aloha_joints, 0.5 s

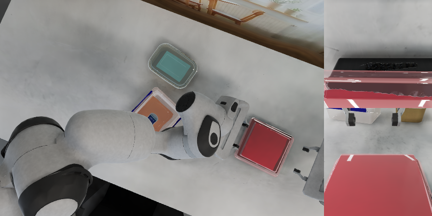R joints -48 44 13 -93 32 101 -96, 532 -476 109, 2 78 -63, 100 -2 1, 67. L joints 0 54 -46 -103 -48 163 -22, 529 -259 102, -3 -79 -62, 100 -3 0, 68. Camera 438 -14 973, 8 4 -100, 40 -92 0
[0.006, 0.935, -0.795, -1.789, -0.843, 2.851, -0.381, 0.87, -0.838, 0.771, 0.225, -1.619, 0.556, 1.759, -1.684, 0.86]

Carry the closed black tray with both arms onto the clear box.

[-0.005, 0.956, -0.784, -1.757, -0.830, 2.846, -0.380, 0.88, -0.851, 0.797, 0.228, -1.596, 0.544, 1.746, -1.688, 0.88]
